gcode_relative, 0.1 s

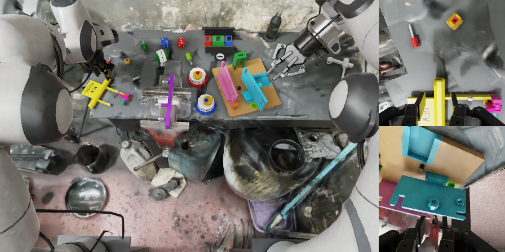R 604 -290 143, -37 62 -69, -79 -61 -12, 28. L 645 331 61, 0 -1 -100, -38 -92 0, 41. Camera 72 -2 922, 39 0 -92, 2 -100 1

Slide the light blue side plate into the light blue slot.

T1 G91 G1 X-2.4 Y1.1 Z-0.3 A-1.0 B-2.5 C2.8 S27.6
T2 G91 G1 X0.0 Y0.0 Z0.0 A0.0 B0.0 C0.0 S40.8
